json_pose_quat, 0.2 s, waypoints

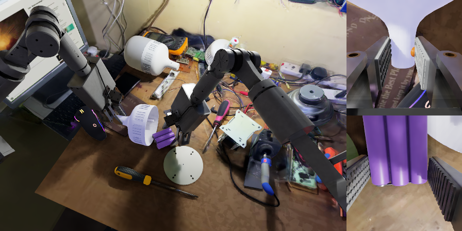R 497 12 23, -15 32 -94, 78 62 8, 55. L 491 174 78, 0 -21 -98, -100 0 0, 24. Camera 225 -71 623, 49 13 -86, 26 -97 0
{"right": {"position": [0.497, 0.012, 0.023], "rotation": [0.138, -0.423, -0.888, -0.112], "gripper": 0.055}, "left": {"position": [0.491, 0.174, 0.078], "rotation": [0.073, 0.703, -0.703, 0.076], "gripper": 0.024}}

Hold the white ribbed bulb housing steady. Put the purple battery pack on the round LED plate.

{"right": {"position": [0.498, -0.011, 0.037], "rotation": [0.137, -0.425, -0.887, -0.115], "gripper": 0.043}, "left": {"gripper": 0.020}}
